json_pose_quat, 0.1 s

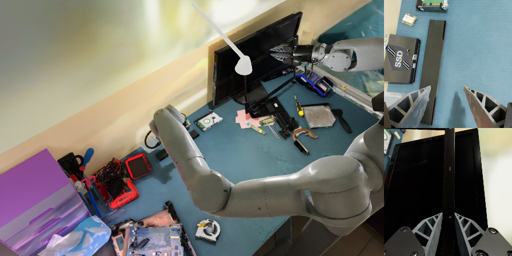R 574 -197 283, 83 52 -22, 24 2 97, 16. L 526 287 52, 17 -24 -96, -97 -22 -12, 49. Camera -87 632 1063, 52 -35 -78, -56 -83 0
{"right": {"position": [0.574, -0.197, 0.283], "rotation": [0.275, 0.415, 0.660, 0.563], "gripper": 0.016}, "left": {"position": [0.526, 0.287, 0.052], "rotation": [0.039, 0.767, -0.625, 0.143], "gripper": 0.049}}

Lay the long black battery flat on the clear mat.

{"right": {"position": [0.575, -0.211, 0.284], "rotation": [0.277, 0.416, 0.661, 0.561], "gripper": 0.000}, "left": {"position": [0.541, 0.276, 0.046], "rotation": [0.036, 0.752, -0.646, 0.125], "gripper": 0.048}}
